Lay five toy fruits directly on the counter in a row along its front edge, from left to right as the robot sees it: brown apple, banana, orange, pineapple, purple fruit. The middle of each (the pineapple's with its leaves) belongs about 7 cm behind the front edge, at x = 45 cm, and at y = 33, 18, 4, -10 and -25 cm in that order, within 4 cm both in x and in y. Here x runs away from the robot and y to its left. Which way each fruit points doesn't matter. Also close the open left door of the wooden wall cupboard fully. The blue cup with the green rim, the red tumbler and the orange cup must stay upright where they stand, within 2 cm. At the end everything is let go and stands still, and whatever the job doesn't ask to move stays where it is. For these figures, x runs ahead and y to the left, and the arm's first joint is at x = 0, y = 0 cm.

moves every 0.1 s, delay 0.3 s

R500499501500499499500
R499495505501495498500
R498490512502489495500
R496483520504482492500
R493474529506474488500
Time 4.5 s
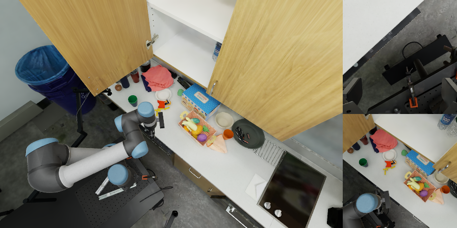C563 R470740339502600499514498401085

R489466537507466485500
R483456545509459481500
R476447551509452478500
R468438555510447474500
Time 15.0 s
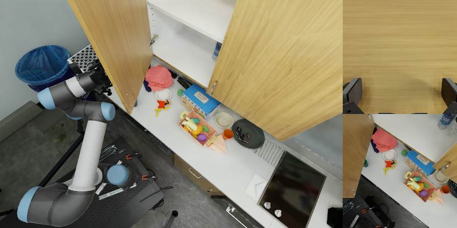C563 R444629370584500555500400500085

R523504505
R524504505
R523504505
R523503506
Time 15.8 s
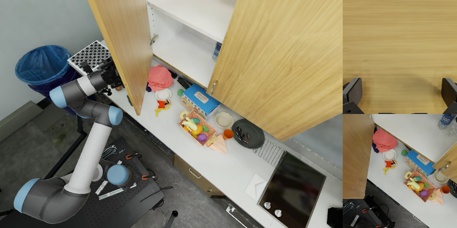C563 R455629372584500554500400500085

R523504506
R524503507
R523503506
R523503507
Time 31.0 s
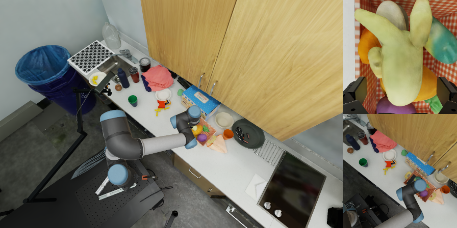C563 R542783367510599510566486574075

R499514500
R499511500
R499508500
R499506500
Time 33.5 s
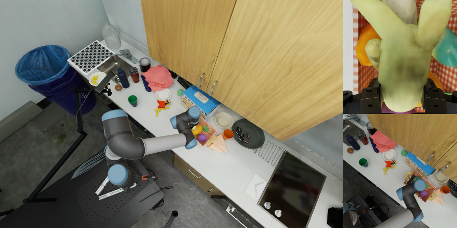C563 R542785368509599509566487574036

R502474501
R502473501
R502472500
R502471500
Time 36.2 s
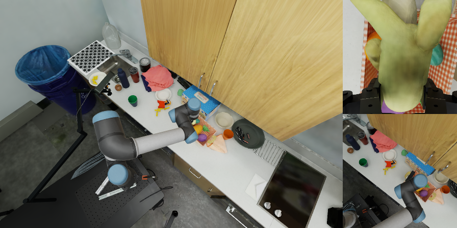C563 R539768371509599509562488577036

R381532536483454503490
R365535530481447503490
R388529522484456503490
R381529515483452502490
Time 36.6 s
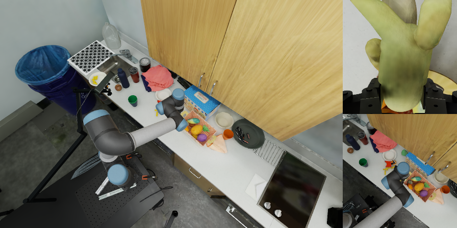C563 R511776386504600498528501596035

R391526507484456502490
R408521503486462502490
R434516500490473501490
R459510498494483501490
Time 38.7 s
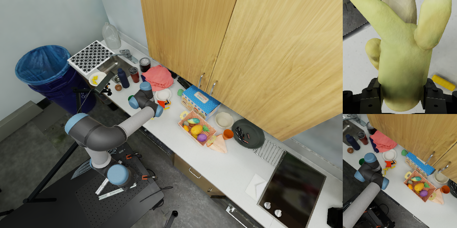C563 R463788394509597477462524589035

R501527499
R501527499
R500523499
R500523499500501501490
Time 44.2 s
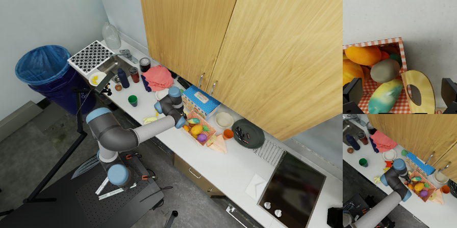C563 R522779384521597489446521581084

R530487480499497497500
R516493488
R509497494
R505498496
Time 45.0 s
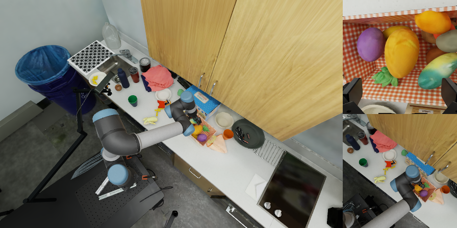C563 R543769371528595489441526576084

hold
hold
hold
hold
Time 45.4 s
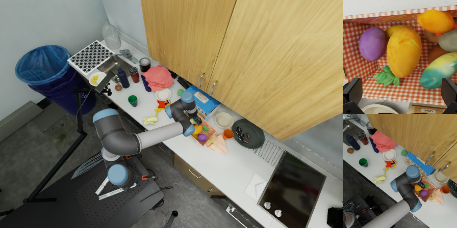C563 R544769371528595489441526576084

R500507500
R501513499499502501500
R502519499
R502523498498503501500
R502523498498502501500
R502525497498502502500
R502526497498502502500
R502527497498503502500
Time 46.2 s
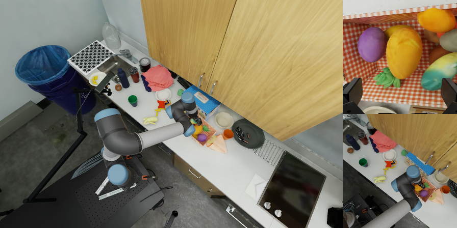C563 R545771371528595488442527577084

R503527497498503502500
R502525497498503502500
R503526497498502501500
R503526497498502501500
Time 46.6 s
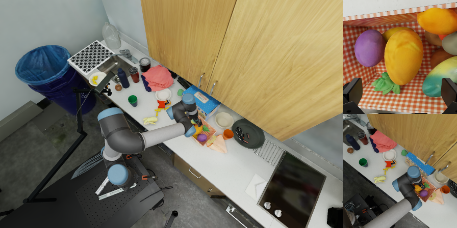C563 R546777370527595486443527578084

R503527496
R503528496498502501500
R502525496498502502500
R502525496
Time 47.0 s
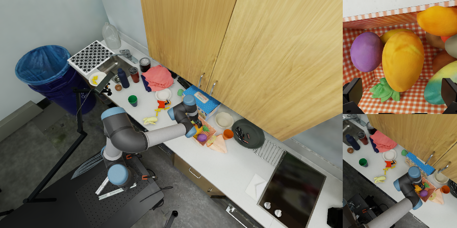C563 R547782370526595485445528578084

R503526495
R503526495
R504527495
R503525495499501501500
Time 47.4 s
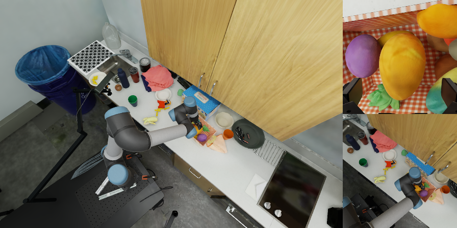C563 R548788369525595483446528579084

R503525495
R503526495
R503526495
R504527494
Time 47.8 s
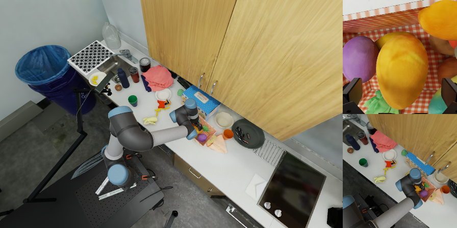C563 R549793369525595483446528579084

R503525494
R503522495
R502520495
R501516496
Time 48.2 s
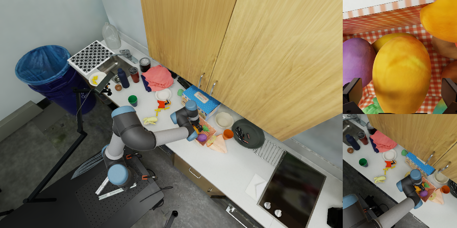C563 R551798368525595482446529579084

R500513497
R499510497
R498508498
R498507498
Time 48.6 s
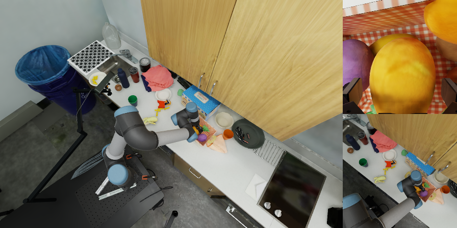C563 R552802367525595482446529579084

R498506498
R498505498500500501460
R498504498500500501460
R498503499500500500460
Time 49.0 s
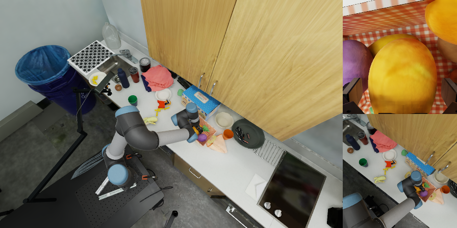C563 R552804367525595482446529579084

R499502499
R499500500500500500460
R500499500500500500460
R500496501500500500460
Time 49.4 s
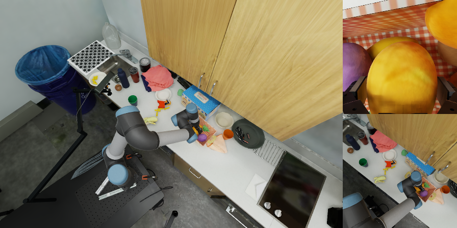C563 R551805366524595482446528579065

R500494501500500500460
R500488501500500500460
R501482501
R501476501
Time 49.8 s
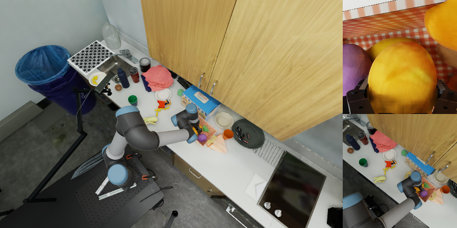C563 R551805366524595482446528579057

R502472501
R502470502
R502469502
R502469502
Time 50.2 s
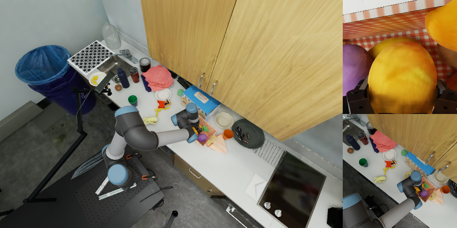C563 R551803366523596482446528579057

R502472502
R502471502
R502471502
R503470502
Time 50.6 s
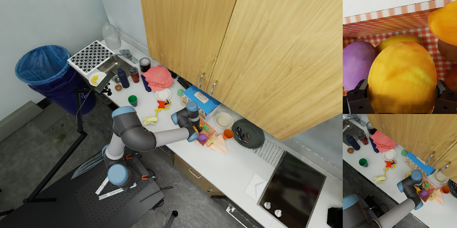C563 R551797366523596482446528579057

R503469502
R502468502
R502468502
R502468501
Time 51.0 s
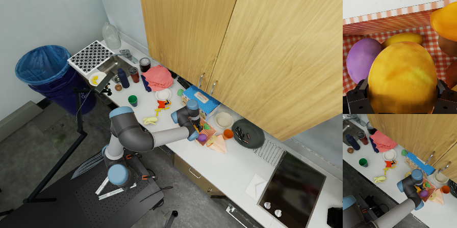C563 R551792366523596482446528579057

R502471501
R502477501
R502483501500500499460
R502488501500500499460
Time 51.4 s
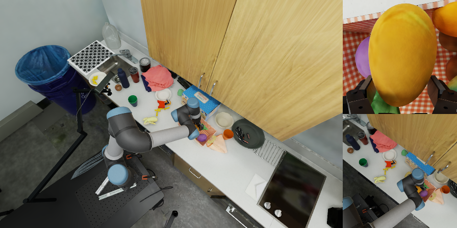C563 R551786366523596482446528579053

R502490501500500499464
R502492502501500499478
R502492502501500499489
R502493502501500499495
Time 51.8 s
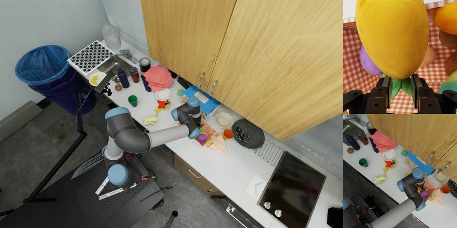C563 R551783366523596481446528579016

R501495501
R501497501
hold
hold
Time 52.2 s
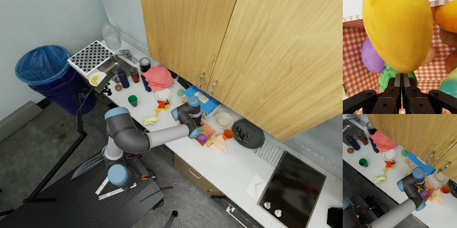C563 R551781366524595482446528579001

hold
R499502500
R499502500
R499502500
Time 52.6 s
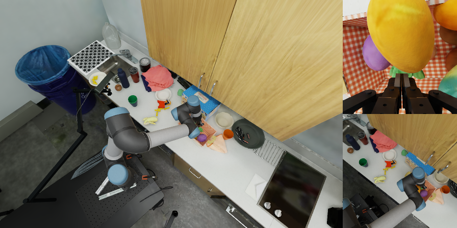C563 R552781366524595482446528579001

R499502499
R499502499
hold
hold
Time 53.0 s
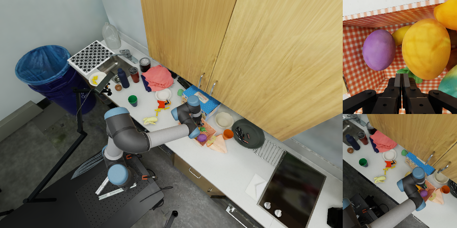C563 R552781366524595482446528579001

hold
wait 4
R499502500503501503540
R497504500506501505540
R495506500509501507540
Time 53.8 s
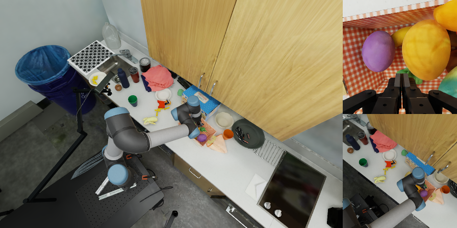C563 R551781366524595482446528579001

R495506500510501508540
R494506500510501508540
R494505499510502508540
R495505499509502507540
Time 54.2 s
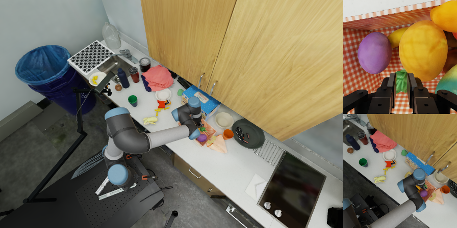C563 R551782366521597486446523581020

R495504499508502506540
R496504499508501506534
R496503499507501505520
R496502499506501505507
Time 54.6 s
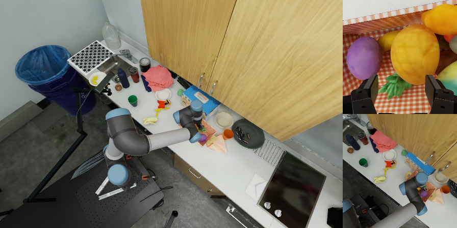C563 R549784366515599494446513583058

R497502499505501504500
R497502499505501504500
R497502499505501504500
R497501500505500504500
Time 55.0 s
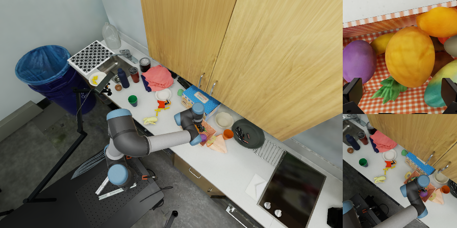C563 R548785366510599500446506584084

R497501500505500504500
R497501500505500504500
R497501499505501504500
R497502499504501504500
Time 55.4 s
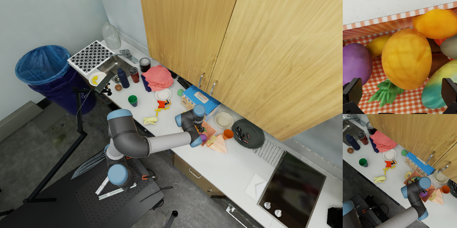C563 R548786366507600504447500585085

R497502499504501504500
R497502499504501504500
R498501499503501503500
R498501499503500502500
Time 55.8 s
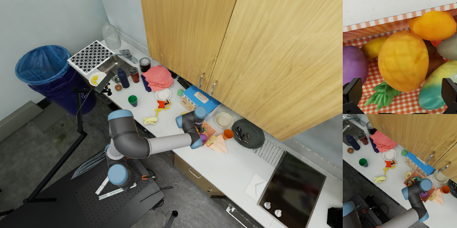C563 R547787366504600508447495585085

hold
hold
hold
hold
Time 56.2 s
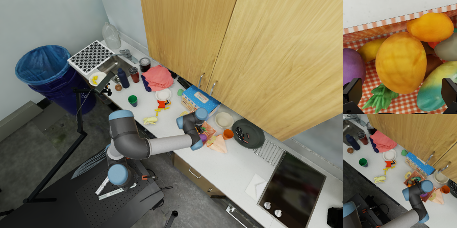C563 R547787366502599511448492585085

hold
hold
hold
hold
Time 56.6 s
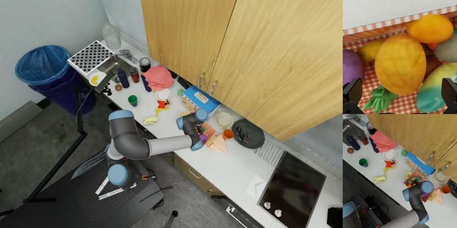C563 R546787366501599512448490585085

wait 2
R501506501
R501512502
R501517503499500500500
R501520503
R500523503
R500525503
R499527503
R499525503
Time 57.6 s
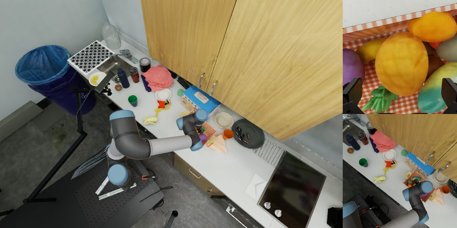C563 R547789366502599512448491585085

R499526503
R499526504
R498527504
R498526504
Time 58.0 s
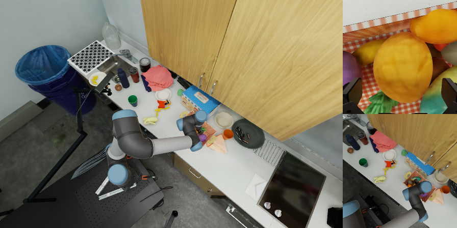C563 R547795367502599511448491585085

R498524503
R498521503
R498517502
R498513502
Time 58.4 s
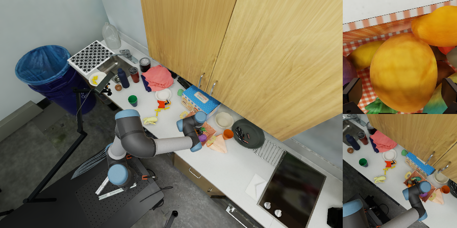C563 R547800368502599511448491585085

R498510502
R498508501
R498507501
R498507501
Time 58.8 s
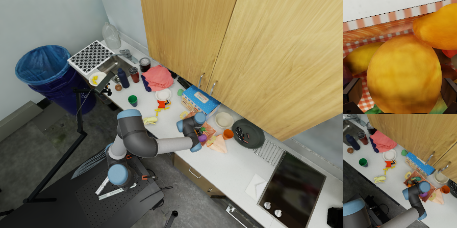C563 R548803368502599511448491585085

R498506501499499500460
R498504501499499500460
R498503501499499500460
R499503501
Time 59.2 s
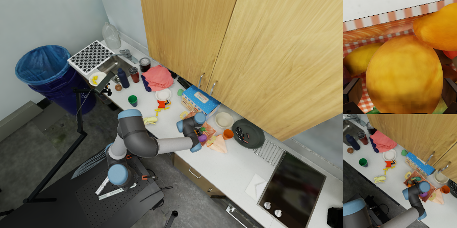C563 R548804368502599511448491585085

R499502501500500501460
R499501500500500501460
R500498500500500500460
R500496500500500500460
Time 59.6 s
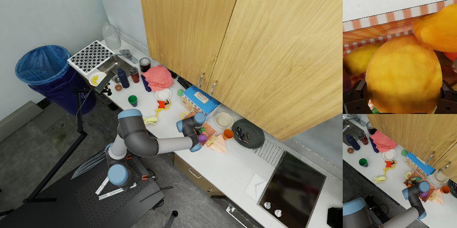C563 R547805368502599511447492584063

R500490500
R500484500
R500478500
R501474501
R502471501
